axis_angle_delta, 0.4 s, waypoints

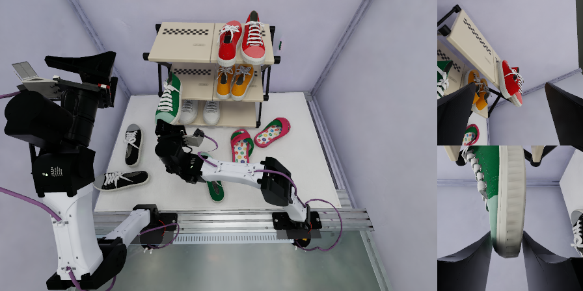R 297 227 303, 98 17 -3, -3 -3 -100, 37. L 266 275 568, 98 0 20, -18 -44 88, 87. Camera -113 16 849, 50 1 -86, -1 -100 -1

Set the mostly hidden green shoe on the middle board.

right position: 12.0 0.1 -1.5; rotation: 0.48 0.02 0.87 1.4; gripper: 0.0
left position: 0.0 0.0 0.0; rotation: -0.27 -0.06 0.96 0.2; gripper: 8.8
